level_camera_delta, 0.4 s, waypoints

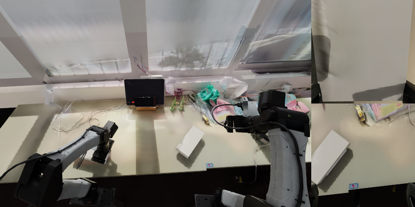R 361 519 312, 1 88 47, 100 1 -4, 98. L -297 770 277, -25 97 1, 22 5 97, 84. Camera 836, 0 76 65, 100 0 0

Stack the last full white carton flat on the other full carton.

R500500500500500500501 L494498507505497503489
